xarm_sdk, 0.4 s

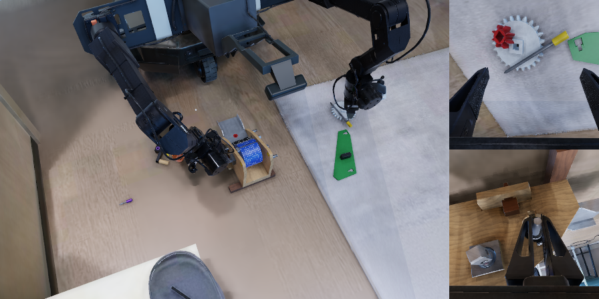R 225 -94 79, -22 50 -84, -97 1 26, 9. L 253 394 122, -8 32 -95, 82 -51 -24, 92. Camera 806 -337 1129, -47 20 -86, 39 92 0
right.set_servo_cartesian([224.9, -94.4, 79.3, 162.7, 28.7, -99.0])
right.set_gripper_position(87)
left.set_servo_cartesian([252.8, 394.3, 122.1, -165.7, -12.7, 54.9])
left.set_gripper_position(838)

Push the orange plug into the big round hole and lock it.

right.set_servo_cartesian([225.0, -94.3, 78.7, 162.4, 28.7, -99.2])
right.set_gripper_position(353)
left.set_servo_cartesian([252.9, 394.3, 122.1, -165.8, -12.7, 54.9])
left.set_gripper_position(850)
